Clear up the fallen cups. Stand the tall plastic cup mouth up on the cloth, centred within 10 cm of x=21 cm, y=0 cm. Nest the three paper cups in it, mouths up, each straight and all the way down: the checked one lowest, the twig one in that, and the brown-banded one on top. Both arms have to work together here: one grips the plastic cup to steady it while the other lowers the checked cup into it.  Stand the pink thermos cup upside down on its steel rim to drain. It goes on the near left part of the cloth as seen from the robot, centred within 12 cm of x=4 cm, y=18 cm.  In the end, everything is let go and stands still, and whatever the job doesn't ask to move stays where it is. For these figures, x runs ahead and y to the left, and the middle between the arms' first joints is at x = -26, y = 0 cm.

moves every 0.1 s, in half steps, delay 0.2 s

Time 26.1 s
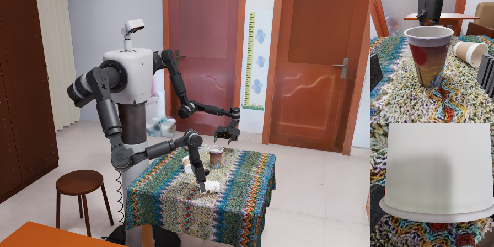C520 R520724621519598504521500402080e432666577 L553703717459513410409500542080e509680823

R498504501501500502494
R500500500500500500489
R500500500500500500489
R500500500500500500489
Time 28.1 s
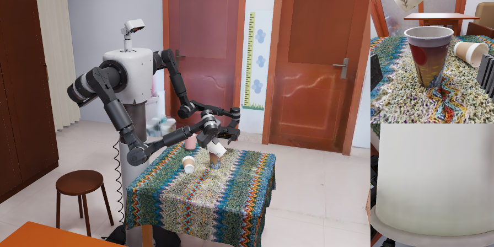C520 R534679662511573567428553454073e452669610 L553703717459513410409500542080e509680823

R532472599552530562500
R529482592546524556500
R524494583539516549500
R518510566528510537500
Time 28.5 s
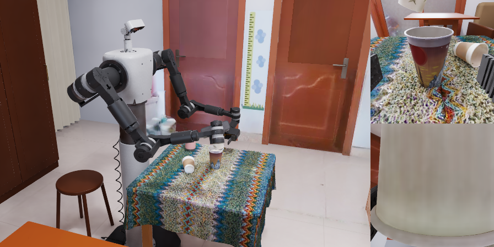C520 R541673681505547588403525492073e457667628 L553703717459513410409500542080e509680823

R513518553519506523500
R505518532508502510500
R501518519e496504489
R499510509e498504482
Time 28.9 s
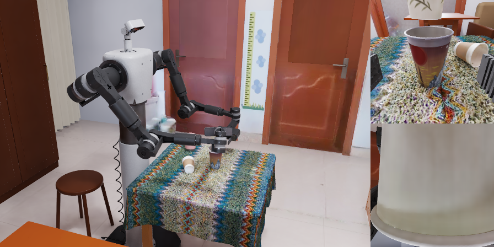C520 R544675694502531595400502502073e458665637 L553703717459513410409500542080e509680823

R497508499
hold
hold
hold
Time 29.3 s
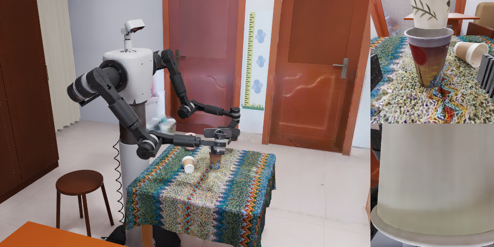C520 R544678696502530595400501502073e457666636 L553703717459513410409500542080e509680823

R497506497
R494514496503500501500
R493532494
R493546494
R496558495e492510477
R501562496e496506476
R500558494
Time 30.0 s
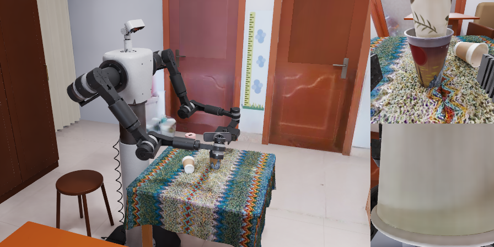C520 R543684695502529596400501502073e456667635 L553703717459513410409500542080e509680823

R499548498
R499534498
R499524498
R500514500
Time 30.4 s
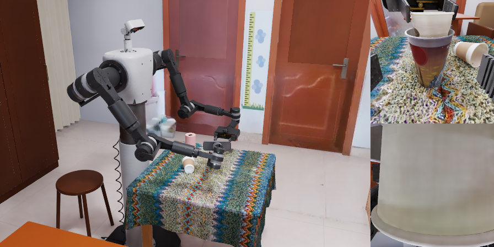C520 R542695695502529596400500502073e456668632 L553703717459513410409500542080e509680823

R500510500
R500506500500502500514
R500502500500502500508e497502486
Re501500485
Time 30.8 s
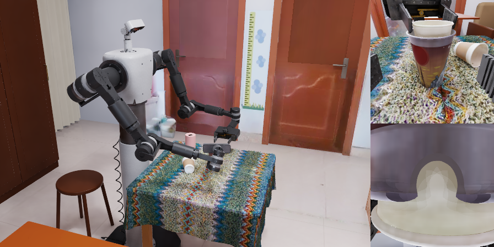C520 R542698695502529596400500502074e456668632 L553703717459513410409500542080e509680823

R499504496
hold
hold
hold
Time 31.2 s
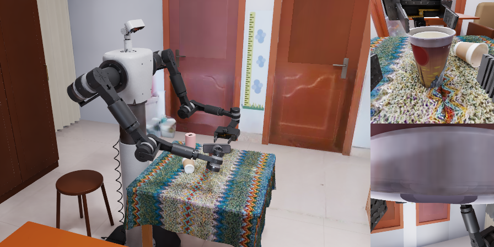C520 R543699694503529596400501503080e455668630 L553703717459513410409500542080e509680823

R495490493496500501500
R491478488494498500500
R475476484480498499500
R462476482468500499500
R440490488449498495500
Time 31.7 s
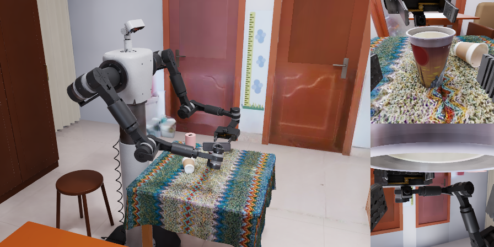C520 R542695693502534594400500502080e454669629 L553703717459513410409500542080e509680823

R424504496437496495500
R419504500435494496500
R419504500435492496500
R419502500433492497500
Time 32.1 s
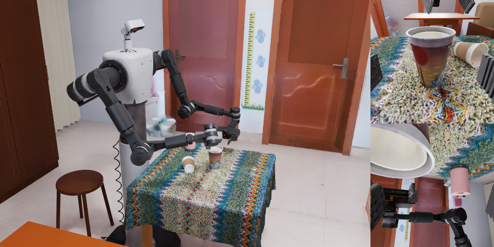C520 R529693690502567574400501501080e448673625 L553703717459513410409500542080e509680823

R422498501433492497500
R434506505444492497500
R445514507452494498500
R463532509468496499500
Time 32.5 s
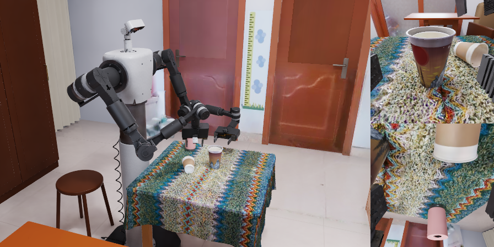C520 R511696689499594534400500497080e450672624 L553703717459513410409500542080e509680823

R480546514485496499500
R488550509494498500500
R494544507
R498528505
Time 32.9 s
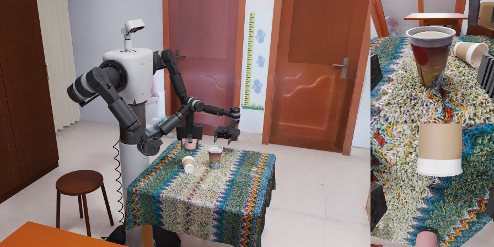C520 R506702690500599514400501494080e452670627 L553703717459513410409500542080e509680823

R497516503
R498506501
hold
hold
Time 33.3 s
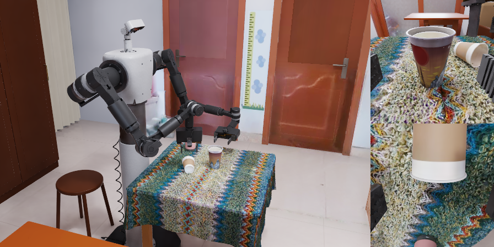C520 R505707691500599513400501494080e450672627 L553703717459513410409500542080e509680823

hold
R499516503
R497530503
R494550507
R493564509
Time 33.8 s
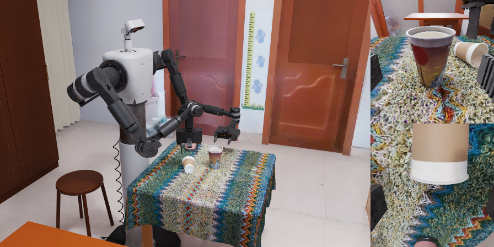C520 R505709692500599514400501494080e449672627 L553703717459513410409500542080e509680823

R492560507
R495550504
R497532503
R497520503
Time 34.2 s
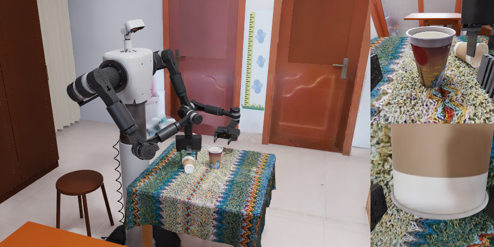C520 R504720693500599514400501494080e445675627 L553703717459513410409500542080e509680823

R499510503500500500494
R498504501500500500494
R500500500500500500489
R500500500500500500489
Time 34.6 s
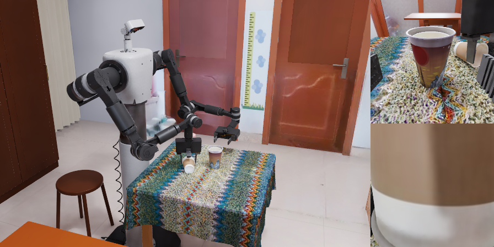C520 R504725694500599513400501494076e444676628 L553703717459513410409500542080e509680823

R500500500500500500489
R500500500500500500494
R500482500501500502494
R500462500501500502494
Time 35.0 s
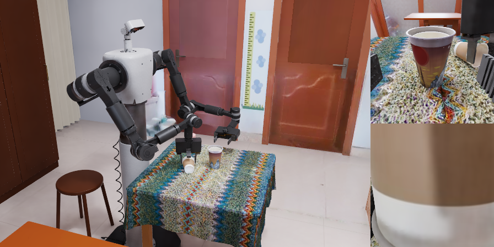C520 R504725694500599513400501494074e444676628 L553703717459513410409500542080e509680823

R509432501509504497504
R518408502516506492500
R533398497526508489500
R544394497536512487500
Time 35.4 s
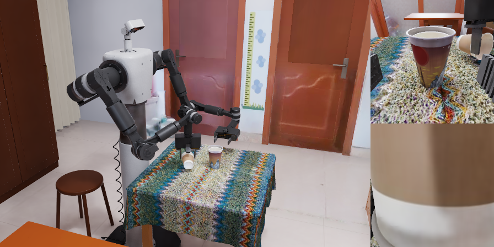C520 R504715694500598518400501495074e445676627 L553703717459513410409500542080e509680823

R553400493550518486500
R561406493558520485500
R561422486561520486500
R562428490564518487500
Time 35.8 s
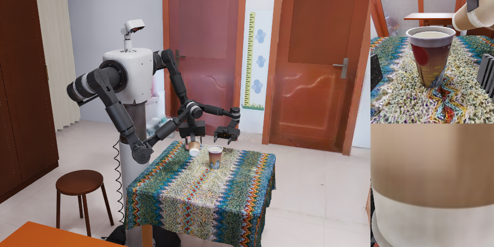C520 R514692695513587547401511507074e444676624 L553703717459513410409500542080e509680823

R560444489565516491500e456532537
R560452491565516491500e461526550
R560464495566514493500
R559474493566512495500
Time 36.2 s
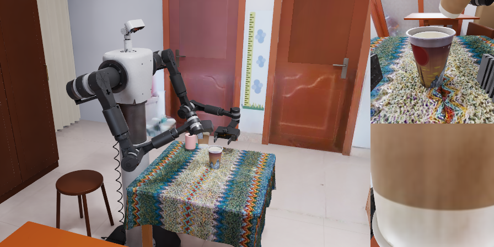C520 R527677693527555579404513524074e436682627 L553703717459513410409500542080e509680823

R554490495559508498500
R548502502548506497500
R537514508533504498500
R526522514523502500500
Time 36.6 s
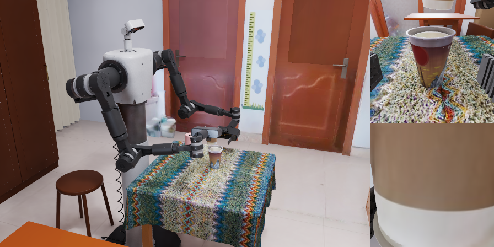C520 R539672692535514593406505534075e432684637 L553703717459513410409500542080e509680823

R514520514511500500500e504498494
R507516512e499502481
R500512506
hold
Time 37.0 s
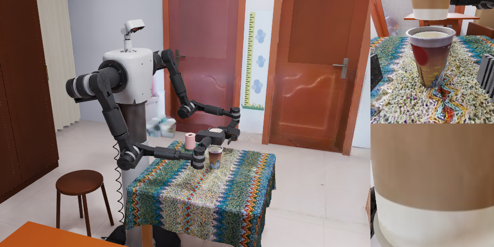C520 R544676695536500593407500536075e433683641 L553703717459513410409500542080e509680823

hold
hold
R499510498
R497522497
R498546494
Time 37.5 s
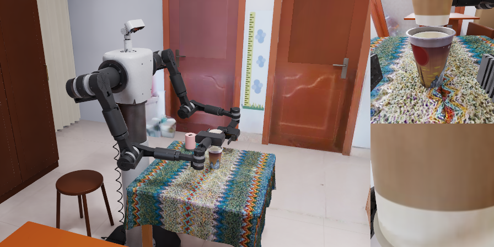C520 R544677695536500593407500536075e433684639 L553703717459513410409500542080e509680823

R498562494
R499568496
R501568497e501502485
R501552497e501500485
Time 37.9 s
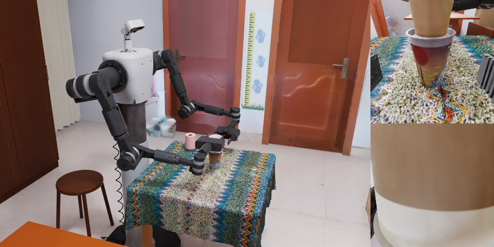C520 R544686695536501593407501536075e433684638 L553703717459513410409500542080e509680823

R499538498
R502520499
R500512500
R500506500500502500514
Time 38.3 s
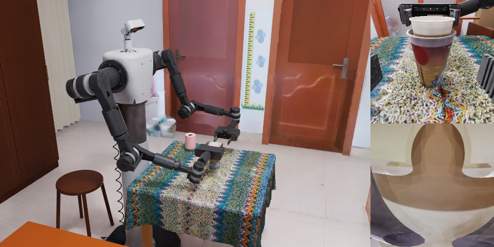C520 R543697694536500593407500536075e433684637 L553703717459513410409500542080e509680823

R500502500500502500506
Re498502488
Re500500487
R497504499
